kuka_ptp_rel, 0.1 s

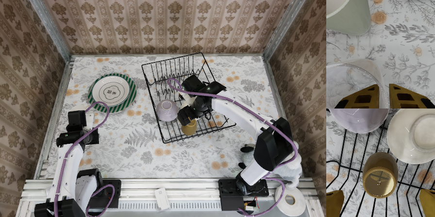R joints 37 94 78 -61 -1 5, 275 -97 150, 17 13 -98, 53 -85 -2, 80. L joints 8 48 32 -46 -2 5, 206 341 102, 45 10 -89, 8 -99 -7, 5. Camera -164 24 992, 49 0 -87, 0 -100 0

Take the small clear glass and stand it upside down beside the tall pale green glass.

R: PTP_REL {A1 0.04, A2 0.08, A3 0.11, A4 -0.15, A5 0.07, A6 0.12}
R: GRIP(79.6)
L: PTP_REL {A1 -0.13, A2 0.16, A3 -0.08, A4 0.04, A5 -0.15, A6 -0.17}
L: GRIP(0.0)
